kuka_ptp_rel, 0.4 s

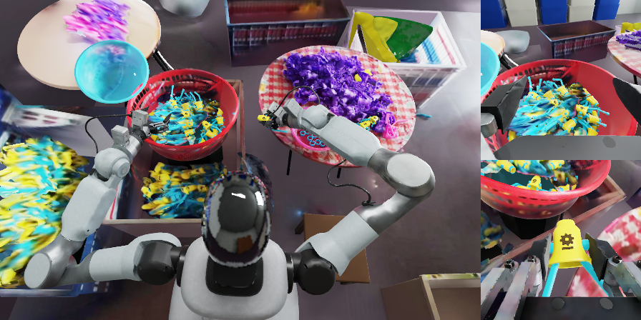R joints -112 -47 75 94 90 -18 -19, 623 -77 92, 48 57 -67, 85 -49 20, 39. L joints 83 -16 -71 -124 -87 34 -10, 540 330 215, 93 -25 -25, -27 -96 -2, 92. Camera -100 -6 1044, 47 1 -88, 6 -100 2

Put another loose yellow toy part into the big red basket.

R: PTP_REL {A1 -3.21, A2 -7.39, A3 3.45, A4 -2.92, A5 1.12, A6 -0.56, A7 0.94}
R: GRIP(0.0)
